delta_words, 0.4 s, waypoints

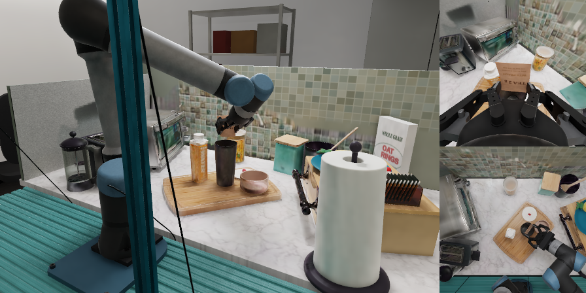R 32 282 1106, -33 65 69, 90 -1 44, 59. Camera 527, 0 30 95, 100 0 0

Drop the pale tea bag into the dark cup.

R left 3 down 3 tipleft 1 close 2
